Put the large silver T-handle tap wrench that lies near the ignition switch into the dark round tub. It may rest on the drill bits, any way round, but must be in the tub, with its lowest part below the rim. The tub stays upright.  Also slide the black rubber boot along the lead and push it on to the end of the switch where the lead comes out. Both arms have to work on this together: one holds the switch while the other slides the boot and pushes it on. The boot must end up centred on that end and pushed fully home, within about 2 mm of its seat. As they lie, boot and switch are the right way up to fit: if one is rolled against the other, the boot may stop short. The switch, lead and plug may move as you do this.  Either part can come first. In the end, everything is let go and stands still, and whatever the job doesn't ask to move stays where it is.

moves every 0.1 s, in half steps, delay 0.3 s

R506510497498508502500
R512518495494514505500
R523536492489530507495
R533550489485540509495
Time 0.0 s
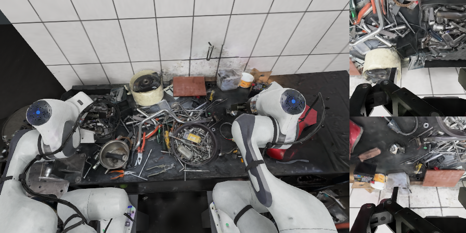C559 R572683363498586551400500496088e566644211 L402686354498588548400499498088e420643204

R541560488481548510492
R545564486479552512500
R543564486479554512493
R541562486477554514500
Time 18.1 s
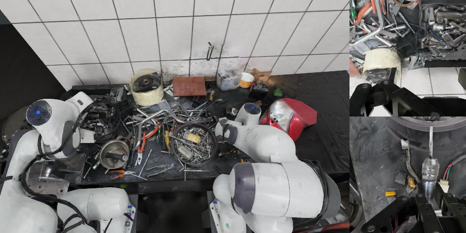C559 R574756353502600499497501600021e555617264 L402686354498588548400499498088e420643204

R392488507501482506490
R390490502501480506490
R387492498503478506490
R387494494503476506490
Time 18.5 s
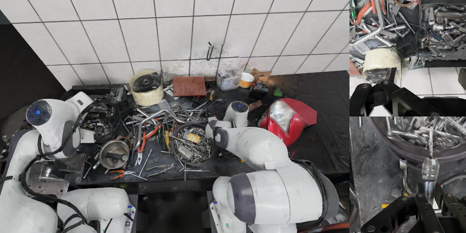C559 R561755353502600499488501599021e554617261 L402686354498588548400499498088e420643204

R393496491501478506490
R417498493501484506490
R427498494501488506490
R436496498501490506490
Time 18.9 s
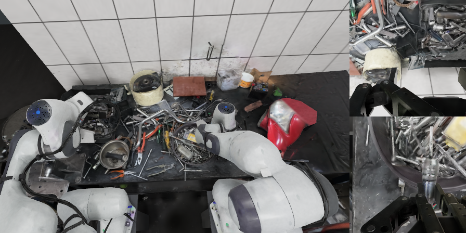C559 R546754351502600499474501596021e554617258 L402686354498588548400499498088e420643204

R438496499501490506490
R440496499501492508490
R444496503501494508490
R450494504501496508490
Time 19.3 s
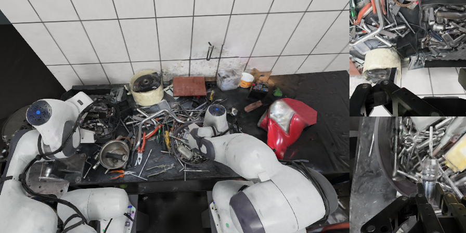C559 R539755349503600499466502594021e554618257 L402686354498588548400499498088e420643204

R452494506501496508490
R453494508501496508490
R453494508501496508490
R453494508501496508490
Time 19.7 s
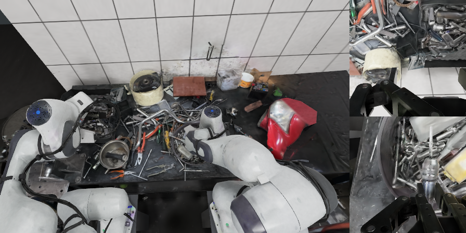C559 R535755348503600499462502592021e555618257 L402686354498588548400499498088e420643204

R457494512501498508490
R463494513501500508490
R465494515501502508490
R467492515501502508490
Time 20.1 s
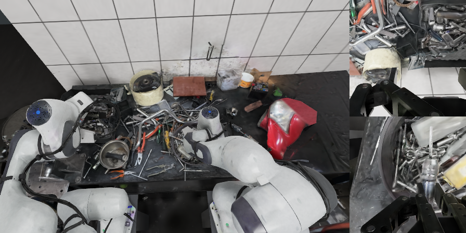C559 R533755347503600499459502591021e555618256 L402686354498588548400499498088e420643204

R467492515501502508490
R467492515501502508490
R471494515501502506490
R481500510
R490504505
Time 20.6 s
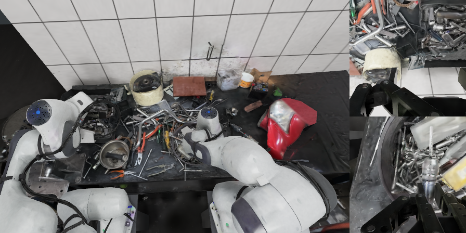C559 R531754347502600500459501591021e555618256 L402686354498588548400499498088e420643204

R496508500
R498510500
R498508500
R498506502
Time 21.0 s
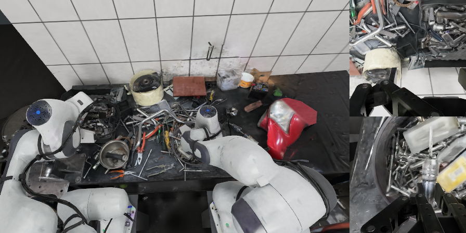C559 R529753349500600501460499592021e555618257 L402686354498588548400499498088e420643204

R498502504
hold
R502498504
R504498504
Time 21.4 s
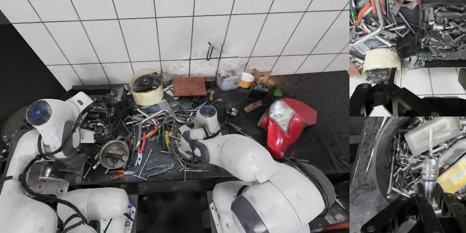C559 R528754348500600499460501591021e554617258 L402686354498588548400499498088e420643204

R504500502
R504500502
R506500501
R506500499
R506500499
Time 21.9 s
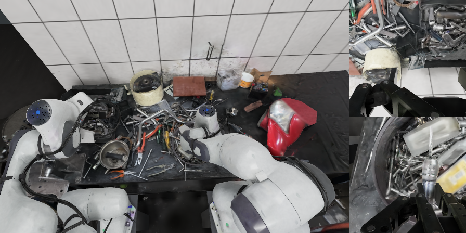C559 R528754349500600499459500591021e554617259 L402686354498588548400499498088e420643204

R506500499
R504500498
R504500498
R504500498
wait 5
R502508500500496500490
R504520502
R506536501500492500490
R506548501500490500490
R504554502498488500490
R502552502496486500490
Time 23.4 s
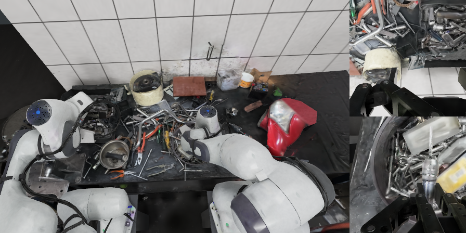C559 R529755349500600501460499592021e554617260 L402686354498588548400499498088e420643204

R498546502494488501490
R498540502496490500490
R496534504496490498490
R496528504496490498490
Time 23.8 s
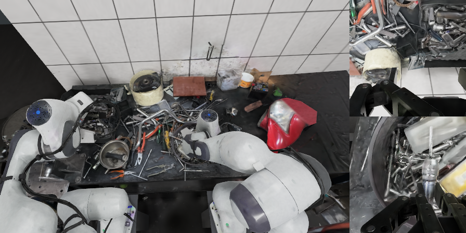C559 R530761349499600502458498591021e554617265 L402686354498588548400499498088e420643204

R496528502496492498490
R494526503498494500490
R492526503498494500490
R492522503498494500490
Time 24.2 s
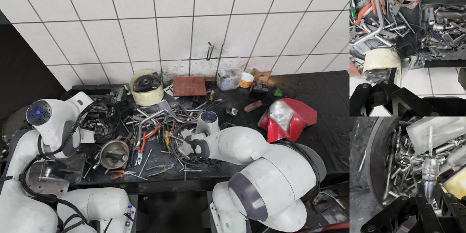C559 R531765349500600501456499590021e554616271 L402686354498588548400499498088e420643204

R494518501496494500490
R494514501496496500521
R494510503498496500521
R494508503498496500521
